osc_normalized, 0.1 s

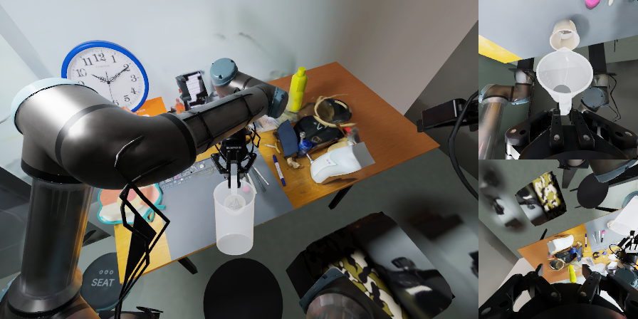R 375 -364 439, 48 -1 -88, -2 100 -2, 88. L 380 30 200, -97 -5 -22, 6 -100 -2, 20. Camera 71 -4 750, 58 3 -82, 4 -100 -2

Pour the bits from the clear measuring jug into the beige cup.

[0.000, 0.000, 0.000, 0.000, 0.000, 0.000, -1.00, 0.002, 0.000, 0.000, 0.000, 0.000, 0.000, 1.00]
